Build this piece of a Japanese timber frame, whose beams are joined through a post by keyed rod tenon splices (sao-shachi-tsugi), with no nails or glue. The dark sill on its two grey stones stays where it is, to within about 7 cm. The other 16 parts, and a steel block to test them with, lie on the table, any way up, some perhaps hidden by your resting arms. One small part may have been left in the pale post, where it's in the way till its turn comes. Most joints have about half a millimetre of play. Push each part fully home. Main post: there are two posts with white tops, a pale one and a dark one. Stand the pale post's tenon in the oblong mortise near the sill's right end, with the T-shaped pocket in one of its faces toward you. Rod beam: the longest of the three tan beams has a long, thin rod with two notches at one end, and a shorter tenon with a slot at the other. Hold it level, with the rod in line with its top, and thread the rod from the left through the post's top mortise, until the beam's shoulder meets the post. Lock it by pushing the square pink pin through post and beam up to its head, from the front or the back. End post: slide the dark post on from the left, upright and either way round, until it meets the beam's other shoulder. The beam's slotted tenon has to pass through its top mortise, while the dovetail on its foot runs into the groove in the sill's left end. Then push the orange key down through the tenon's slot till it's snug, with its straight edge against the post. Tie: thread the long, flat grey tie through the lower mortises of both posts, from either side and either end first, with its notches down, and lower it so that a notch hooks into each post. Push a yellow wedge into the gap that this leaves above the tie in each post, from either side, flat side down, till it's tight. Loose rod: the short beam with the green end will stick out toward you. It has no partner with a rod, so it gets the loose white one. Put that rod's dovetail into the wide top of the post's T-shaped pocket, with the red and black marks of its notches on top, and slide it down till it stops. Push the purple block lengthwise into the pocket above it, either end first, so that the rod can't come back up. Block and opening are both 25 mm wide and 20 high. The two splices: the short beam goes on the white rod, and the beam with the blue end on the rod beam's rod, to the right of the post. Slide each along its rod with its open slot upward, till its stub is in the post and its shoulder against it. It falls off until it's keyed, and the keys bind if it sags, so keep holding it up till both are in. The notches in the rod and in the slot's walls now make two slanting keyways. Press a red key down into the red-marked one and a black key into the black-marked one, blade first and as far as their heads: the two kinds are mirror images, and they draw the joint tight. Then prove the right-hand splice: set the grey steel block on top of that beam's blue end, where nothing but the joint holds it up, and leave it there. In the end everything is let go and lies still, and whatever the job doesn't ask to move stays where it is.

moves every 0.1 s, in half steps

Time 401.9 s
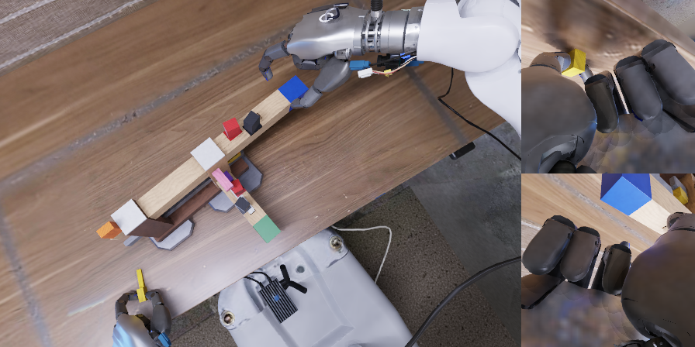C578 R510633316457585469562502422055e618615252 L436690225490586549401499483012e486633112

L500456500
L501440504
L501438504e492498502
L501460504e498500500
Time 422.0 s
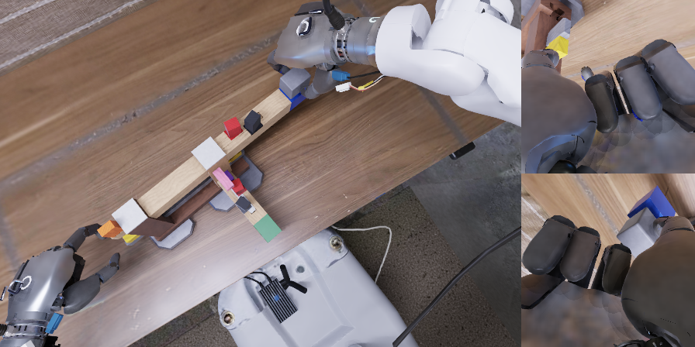C578 R515635320499600501561501421030e620600263 L430657250537587531444495582034e444600115

R503512504e509488502
R505510503
R500506502
R500506502
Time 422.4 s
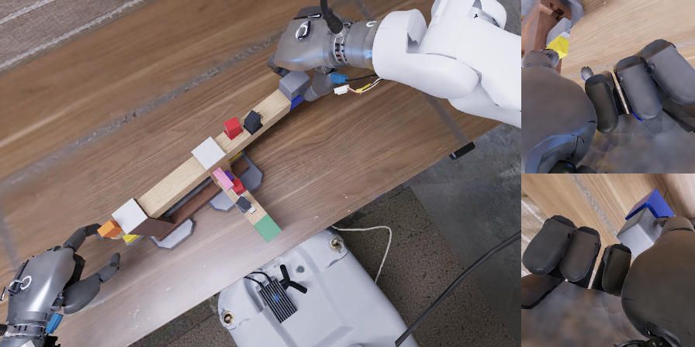C578 R515636320499600501561501421030e621599263 L430657250537587531444495582034e444600115

R502506502
R502508502
R502508502
R503506504e507490503
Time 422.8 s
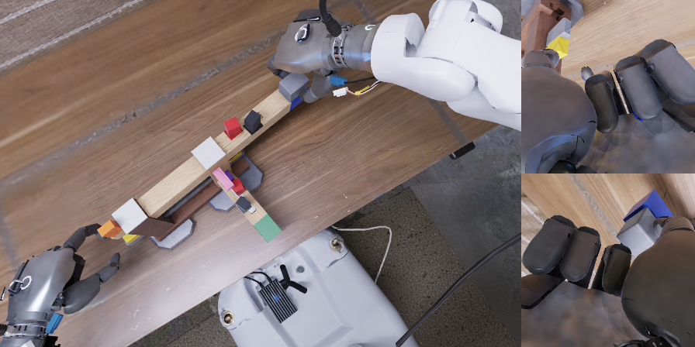C578 R515638320499600501561501421030e621599263 L430657250537587531444495582034e444600115

R503506504e507488503
R502508502
R502508500
R502508500
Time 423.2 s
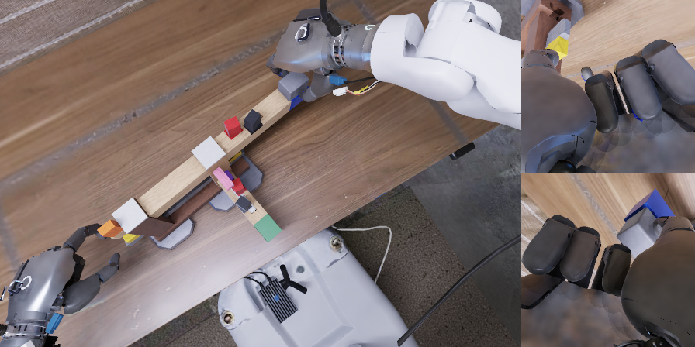C578 R515638320499600501561502421030e622598264 L430657250537588531444495582034e444600115

R504508499
R504508499
R504508499
R504506499
R504506499
R502506500
R502504500
R502504500
R500500500
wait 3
R500500500500500500527
R500500500500500500527
R500500500500500500522
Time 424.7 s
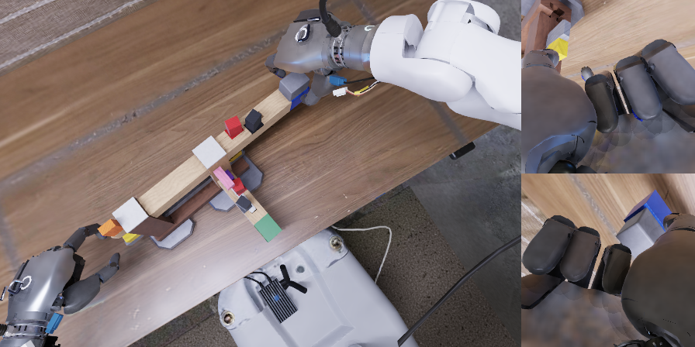C578 R515638320499600501561501420050e622597264 L430657250537588531444495582034e444600115

hold
hold
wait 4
R500476500
R500454500
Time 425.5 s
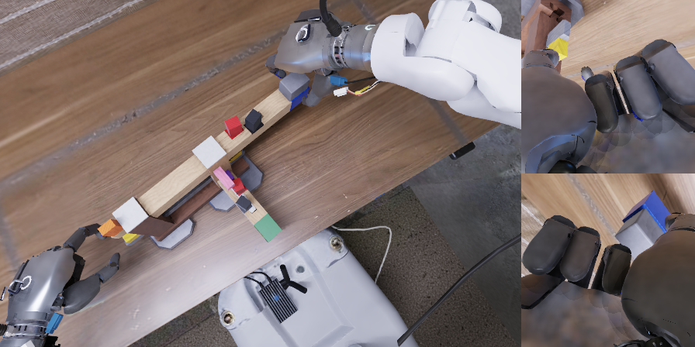C578 R516637320499600500561500420051e622597264 L430657250537588531444495582034e444600115

R498436502
R499434504
R498436502
R498436502
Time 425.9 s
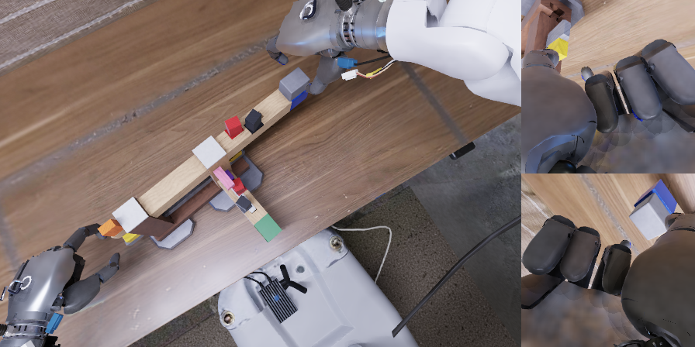C578 R516625320499600500560501420051e621593266 L430657250537588531444495582034e444600115

R498436500e501462516
R498436500e504458518
R501462504
R500488502
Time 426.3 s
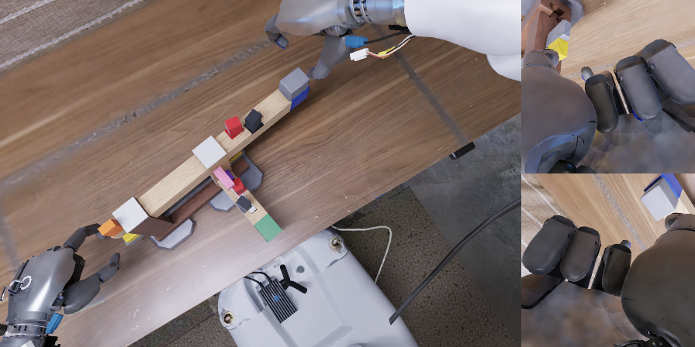C578 R515615320498600501561502421051e620588269 L430657250537588531444495582034e444600115

R502504500
R502502500
hold
hold
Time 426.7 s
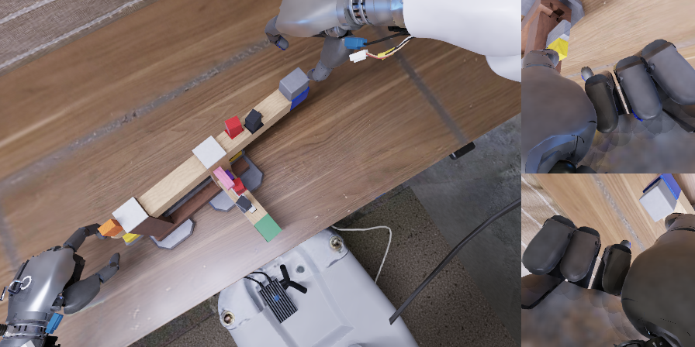C578 R515616320499600501561502421051e620588269 L430657250537588531444495582034e444600115

hold
hold
hold
hold
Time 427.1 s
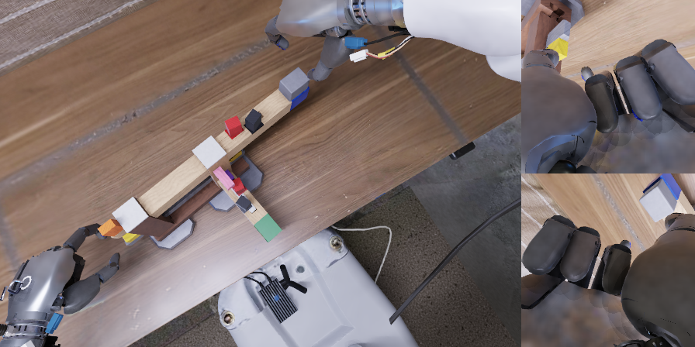C578 R515616320499600501561502421051e620588269 L430657250537588531444495582034e444600115

hold
hold
hold
hold
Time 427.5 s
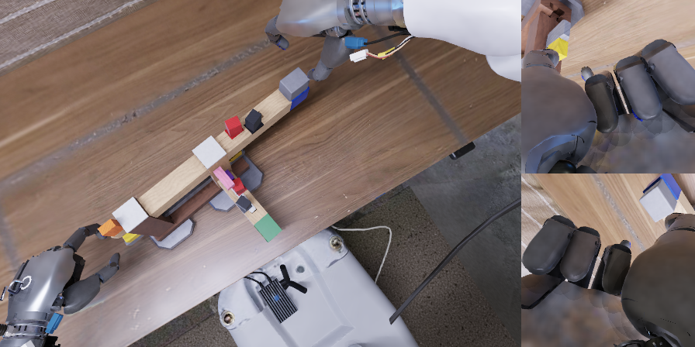C578 R515616320499600501561502421051e620588269 L430657250537588531444495582034e444600115

hold
hold
hold
hold
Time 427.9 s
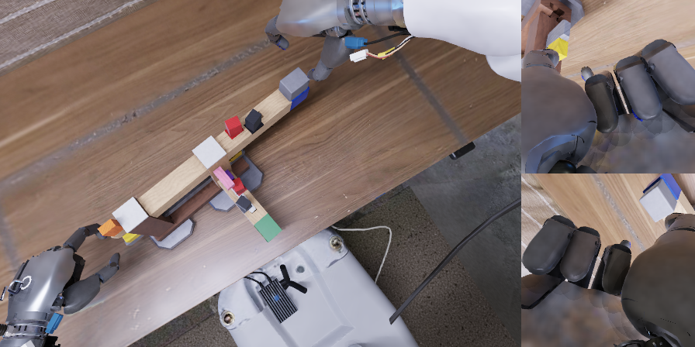C578 R515616320499600501561502421051e620588269 L430657250537588531444495582034e444600115

done
